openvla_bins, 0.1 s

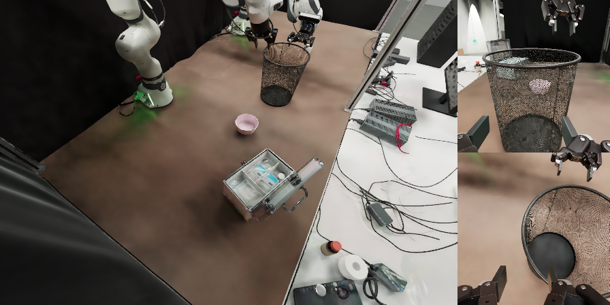R 160 -502 896, 26 15 95, 92 25 -29, 54. L 390 -608 1101, -50 79 -35, -86 -42 29, 88. Camera 768, 1 -58 -82

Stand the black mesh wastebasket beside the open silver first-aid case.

128 126 129 126 128 128 158 128 127 128 128 128 128 253
